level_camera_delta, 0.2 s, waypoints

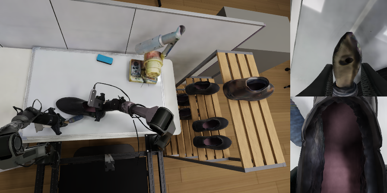R -85 956 212, -61 79 7, 11 0 99, 74. L -238 1000 125, 46 89 0, -45 24 86, 26. Camera 1057, 23 93 30, 97 -24 0

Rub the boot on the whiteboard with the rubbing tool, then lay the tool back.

R500503497500497498459 L526500500501492498474
